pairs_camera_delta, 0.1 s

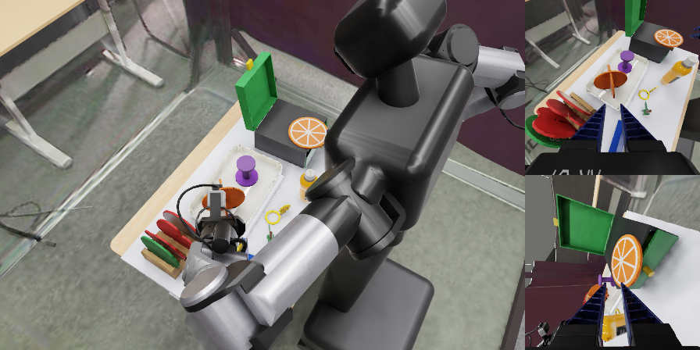R 227 -140 1335, -89 -7 44, 39 38 84, 28. L -108 113 1098, -3 -29 96, 100 -4 2, 30. Camera 1182, 0 -55 -84

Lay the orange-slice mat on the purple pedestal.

R: position x=+13 y=+12 z=+6 rotation rx=-2.8 ry=-1.2 rz=+4.8 grip=+1 | L: grip=+1
